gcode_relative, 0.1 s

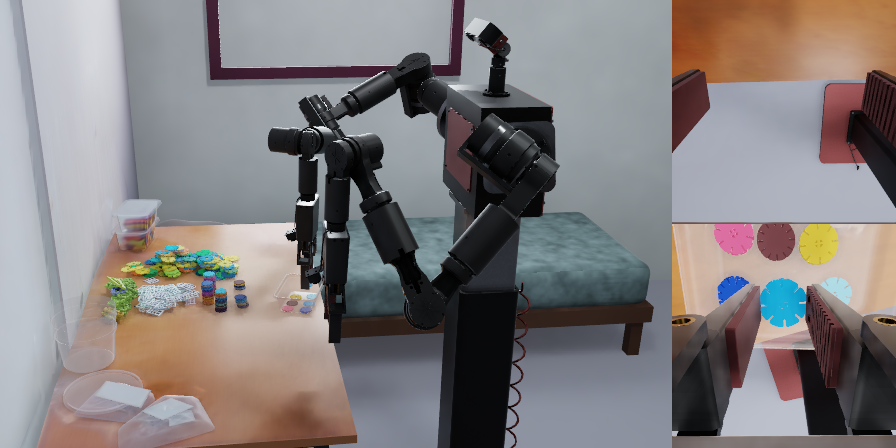R 405 38 67, 3 0 -100, -26 -97 0, 28. L 383 458 146, 4 -1 -100, 0 -100 1, 86. Camera 514 1776 855, -10 -93 -34, -99 11 0

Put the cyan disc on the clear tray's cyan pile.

T1 G91 G1 X0.0 Y0.4 Z-2.6 A0.0 B0.0 C0.0 S26.7
